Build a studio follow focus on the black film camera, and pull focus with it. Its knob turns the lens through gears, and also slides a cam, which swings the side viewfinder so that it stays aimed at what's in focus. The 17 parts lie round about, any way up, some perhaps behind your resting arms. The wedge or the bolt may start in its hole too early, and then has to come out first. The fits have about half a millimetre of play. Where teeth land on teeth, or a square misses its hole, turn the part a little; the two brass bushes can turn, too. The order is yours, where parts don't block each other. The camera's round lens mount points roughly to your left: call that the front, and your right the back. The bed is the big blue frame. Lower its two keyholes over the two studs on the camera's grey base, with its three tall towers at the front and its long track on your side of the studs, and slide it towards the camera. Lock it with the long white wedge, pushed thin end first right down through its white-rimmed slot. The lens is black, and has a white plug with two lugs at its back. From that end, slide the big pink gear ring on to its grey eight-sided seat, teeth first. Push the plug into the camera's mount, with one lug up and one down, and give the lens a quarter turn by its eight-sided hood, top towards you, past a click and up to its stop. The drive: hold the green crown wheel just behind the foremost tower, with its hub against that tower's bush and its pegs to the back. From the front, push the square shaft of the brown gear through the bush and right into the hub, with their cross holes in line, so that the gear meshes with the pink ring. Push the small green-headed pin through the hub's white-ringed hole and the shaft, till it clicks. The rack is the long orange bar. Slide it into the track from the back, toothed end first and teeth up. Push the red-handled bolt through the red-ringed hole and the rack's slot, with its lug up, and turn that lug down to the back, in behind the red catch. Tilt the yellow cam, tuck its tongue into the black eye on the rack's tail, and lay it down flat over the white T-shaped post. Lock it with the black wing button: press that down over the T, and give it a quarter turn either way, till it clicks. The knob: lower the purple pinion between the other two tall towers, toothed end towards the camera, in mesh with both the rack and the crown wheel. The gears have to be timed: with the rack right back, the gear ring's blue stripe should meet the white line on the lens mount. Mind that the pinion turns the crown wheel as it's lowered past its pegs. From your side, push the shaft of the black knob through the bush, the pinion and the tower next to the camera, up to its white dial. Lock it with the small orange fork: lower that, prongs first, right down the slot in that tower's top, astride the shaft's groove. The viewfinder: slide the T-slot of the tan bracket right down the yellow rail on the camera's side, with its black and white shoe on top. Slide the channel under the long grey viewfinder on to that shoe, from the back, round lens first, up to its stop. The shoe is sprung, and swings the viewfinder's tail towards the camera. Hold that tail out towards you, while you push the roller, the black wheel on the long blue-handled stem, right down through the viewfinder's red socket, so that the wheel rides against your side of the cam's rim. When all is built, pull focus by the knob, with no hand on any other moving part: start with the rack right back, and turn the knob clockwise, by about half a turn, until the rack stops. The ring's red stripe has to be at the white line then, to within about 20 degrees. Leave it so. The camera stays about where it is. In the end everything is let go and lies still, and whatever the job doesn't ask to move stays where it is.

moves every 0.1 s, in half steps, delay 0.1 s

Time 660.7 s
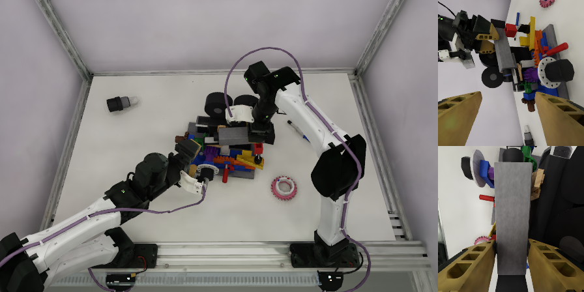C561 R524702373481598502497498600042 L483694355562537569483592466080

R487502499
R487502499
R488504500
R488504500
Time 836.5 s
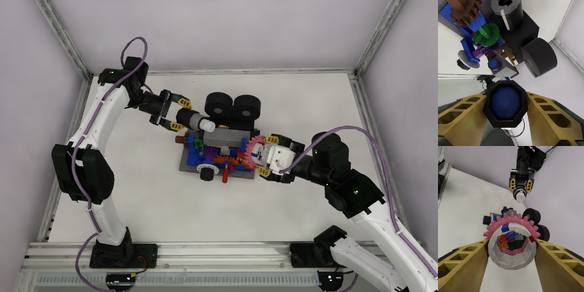C561 R527673342428542555528445579060 L482684371580560497538454580050

R458478508544478505490 L548496431498518482490
R455488508544478502490 L536498427493514485490
R458494508542478502490 L526500426488512489490
R465490508535482503490 L516492440489508490490
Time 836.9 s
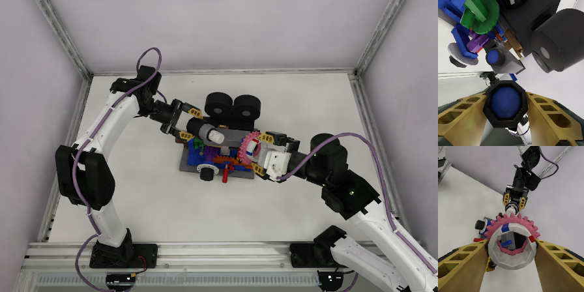C561 R523671343423532555522432570060 L488688364582556491542451577050

R464492507535482503490 L510486453490504492490
R462500503537482502490 L505482461490502492490
R461506502536482500490 L503480460490502492490
R468508499527484501490 L503482460488502493490
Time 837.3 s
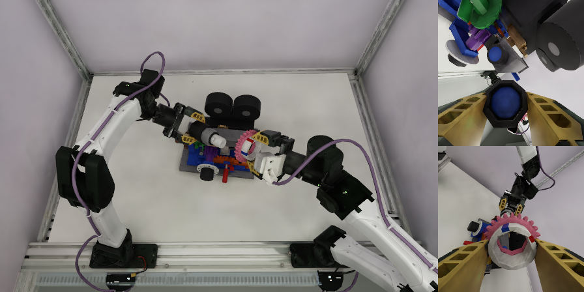C561 R519671343421526555517423562060 L490689362582556489543451576050

R474506500520488501490 L502482458488502493490
R479506497516488502490 L502484466490502495490
R479510497511488502490 L501490476492502498490
R481516496508490502490 L500498486493502500490
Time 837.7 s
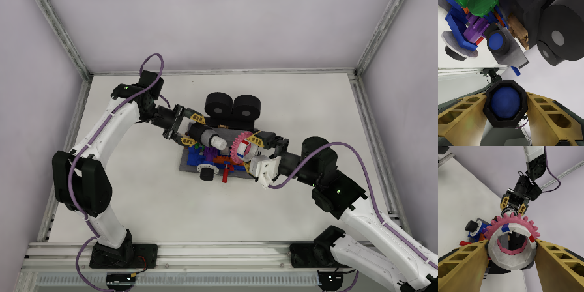C561 R517672344419525554514420558060 L490686359584553488542450576050

R481516496507490503490 L499506491492500503490
R483510496507490503490 L498506494
R484504498508492505490 L498506497
R484504498508492505490 L499504498
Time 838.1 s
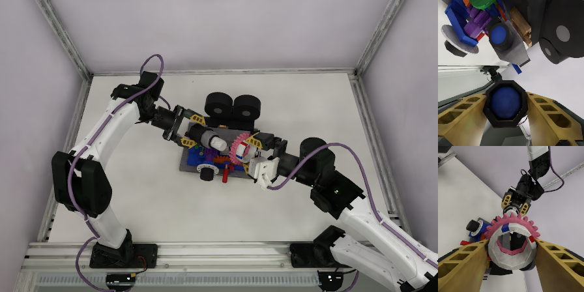C561 R517674344419526553512419558060 L490686358584553487542452577050

R486502497508492505490
R486504497507492503490
R488502496507494503490
R491494497507494503490
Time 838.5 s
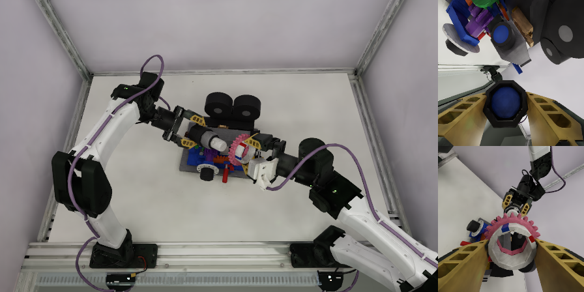C561 R516675344418525552511419558060 L490686357584553486542453577050

R494490499505496504490
R498492501
R499496503
hold
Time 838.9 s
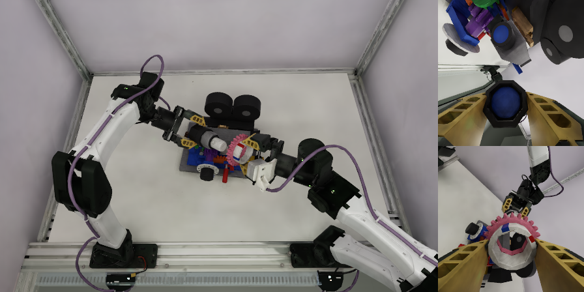C561 R514674343416522550511418556060 L490686357584553486542453577050

R502502503
R502502503
R504502502
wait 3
R494504502511498491490
R488506503521496481490
R473500506527492475490
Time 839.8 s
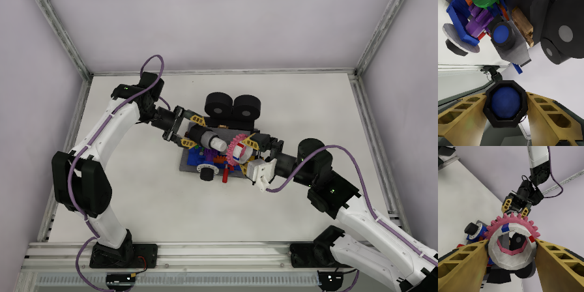C561 R514675343416523550510416554060 L490686357584553486542453577050

R461488506530490473490
R457472511527492480490
R460464516524494489490
R468480521516500495490
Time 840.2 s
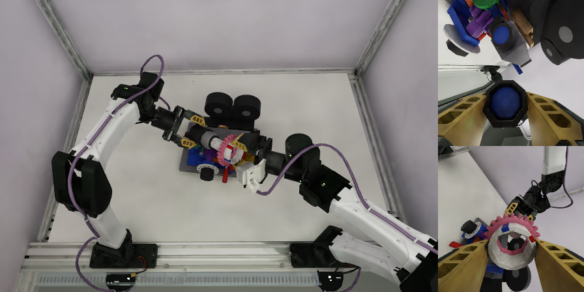C561 R508675344415527546496411545060 L490686357584553486542453577050

R473492525509502496490
R475488524507504500490
R478482524507504503490
R480480520507504503490
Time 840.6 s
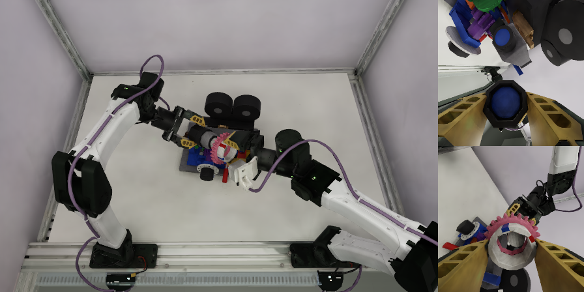C561 R503678346416529545492410543060 L490686358583554487543453577050

R483480521508504505490
R481480519508504505490 L502496499
R481480519507504503490 L502496499
R480480520507504503490 L503496498
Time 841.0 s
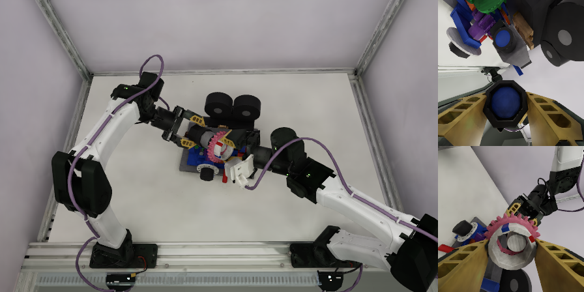C561 R502679348416529545492410543060 L489687358583554487543453577050

R478480521507504503490 L505496497
R479480519508504505490 L508494495499504496490
R479480519508502505490 L512494492498504494490
R477482520508502505490 L515492490498506494490
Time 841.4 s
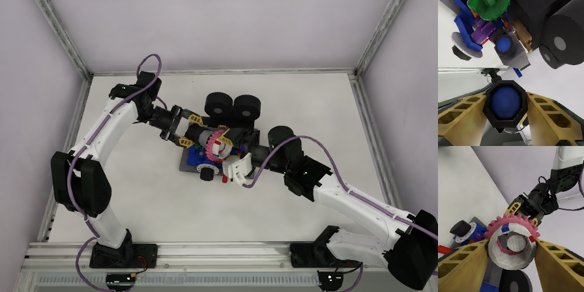C561 R500679349416530545492410543060 L488687359582556489542453578050

R478482517507502503490 L516492487497506492490
R479482519507504503490 L517490486497506492490
R479482519507504503490 L520488482496508491490
R481484515507504503490 L521488481496508491490
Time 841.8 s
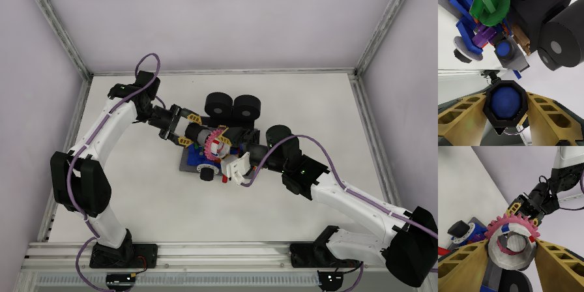C561 R499680350416530545492410543060 L487688360582557491541453578050

R483484514504502502490 L522488479493508490490
R485484514504504502490 L522488479493508490490
R485484514504504502490 L522488479493508490490
R486484516504504502490 L522488479493508490490
R485484514504504502490 L522488479493508490490
R485484514504504502490 L522488479493510490490
R487484513504504502490 L522488479495510489490
R487484513504504502490 L524486478493508490490
R487484513504504502490 L522486479493508490490
R487484513504504502490 L522486479493508490490
R487484513504504502490 L522486479495510489490
R487484513504504502490 L522486479495510489490
R487484513504504502490 L524486478493508490490
R487484513504504502490 L524486478493508490490
R490486511 L522486479493508490490
R494488506502504499490 L524486478495510489490
R501486502 L522486479495510489490
R507482496 L522486479493508490490
R512480492 L522488479493508490490
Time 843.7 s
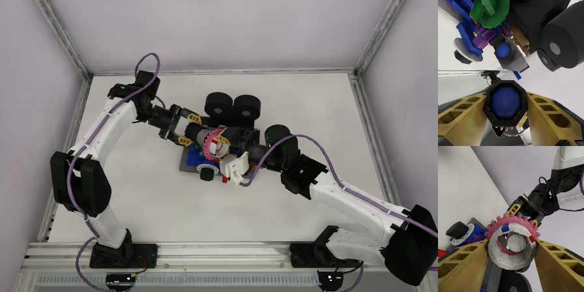C561 R499680350416529545492410543060 L487688361582557491541453578050

R517478489 L520488480493508490490
R513482494 L514490484496506493490
R511486495 L505496490497504495490
R512490497 L499500496
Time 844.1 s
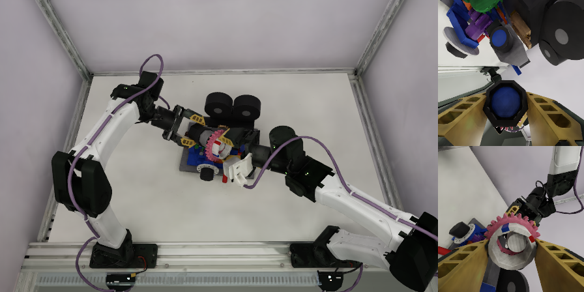C561 R501677348415528545492410542060 L490686358584553487542452577050

R514490496 L496502498
R514490496 L496506501
R515488497501506497490 L492506505
R513490498501506497490 L491508508503498505490
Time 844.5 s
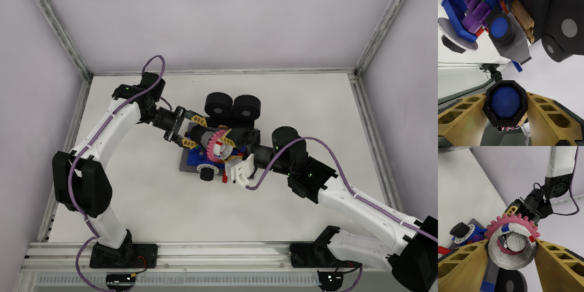C561 R501676347415527544492409541060 L491685356585551485542453577050

R513492501501506497490 L489508509503496505490
R511492502501506497490 L490508511503496505490
R511492502501506497490 L490508511503496505490
R511492502501506497490 L490508511503496505490
R511492502501506497490 L492506510503498505490
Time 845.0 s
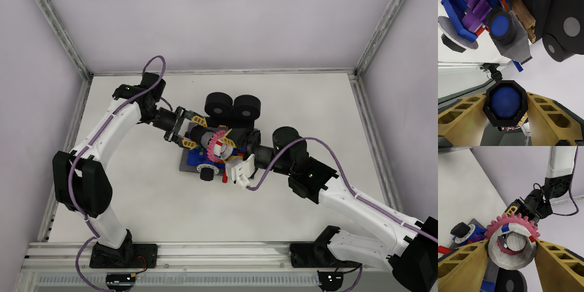C561 R502675346415528544492409541060 L491685356585551484543453577050

R509492503 L494506509
R508492505 L493506507
R503492505 L494504506
R502492503 L494502506
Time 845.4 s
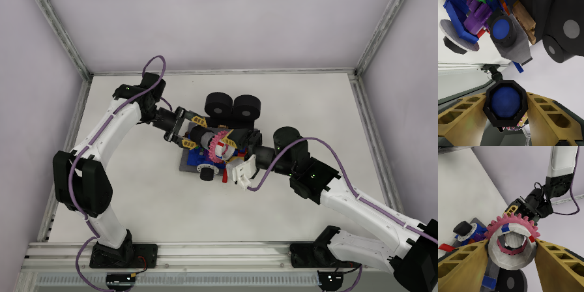C561 R503676346416529545491410542060 L491686356584552485543453577050

R499492503 L496500505
R499494503 L498500504
R499494503
R500496500
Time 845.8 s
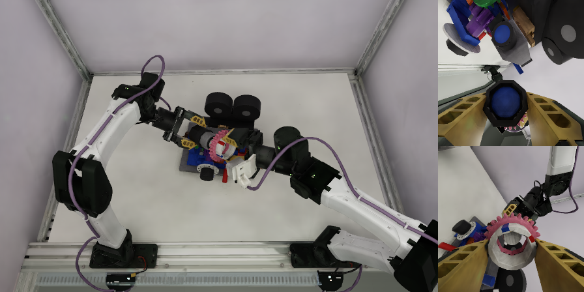C561 R503675347416529546492410542060 L490686357584553485543453577050

R499496498
R497494499
R500496500
R500496500
R500496500
R499496498
R497496499
R497496499
R497496499
R501498504497508502490
R503500512492516503490
R498500508492518503490
R495498503491518504490
R494496502492516503490
R489496498492510503490
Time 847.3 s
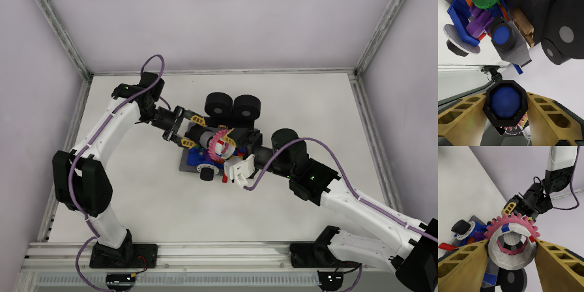C561 R503675347419530551494410544060 L490686357584553486543453577050

R487498494493504504490
R488506496492500503490
R490510499493500500490
R490510499493500500490
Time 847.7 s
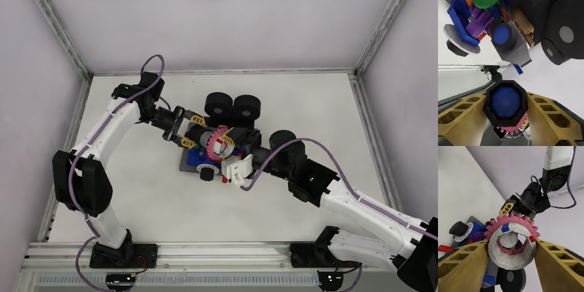C561 R502674347420529553496410544060 L490686357584553486543453577050

R490510499493500500490
R490512499493500500490
R490512499493500500490
R490512499493500500490
R490512499493500500490
R494508499
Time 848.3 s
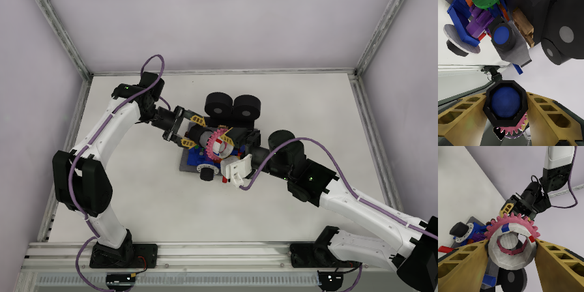C561 R501674347420530553497411545060 L490686357584553486543453577050

R497504499
hold
hold
R497500499502498499490
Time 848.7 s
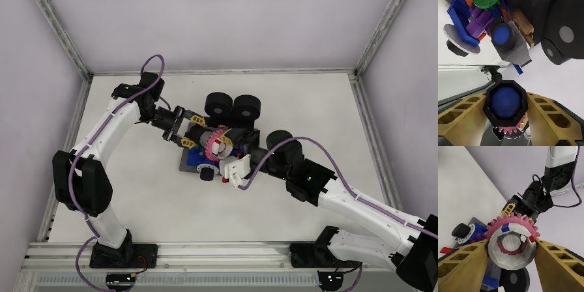C561 R501675347421531552497412547060 L490686357584553486543453577050

R497502499
R492502503
R492500505
R489500509
R488498510
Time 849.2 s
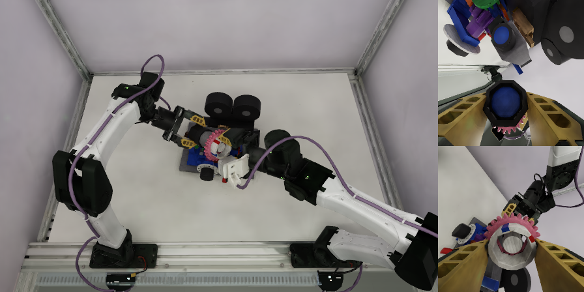C561 R500676348421532552496412548060 L490686357584553486543453577050

R489498512
R487498513
R489498512506498501490
R487496513506500501490
